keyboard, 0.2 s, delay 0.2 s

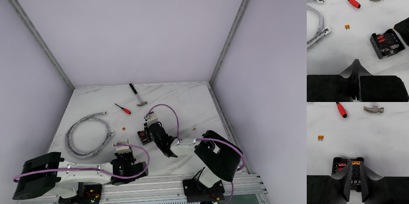R -44 756 403, -44 37 81, 88 3 47, 17. L -149 749 276, -12 29 95, 99 -7 15, 0. Camera 842, -1 78 62, 100 1 0

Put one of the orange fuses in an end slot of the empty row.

R> r4 w1 x17
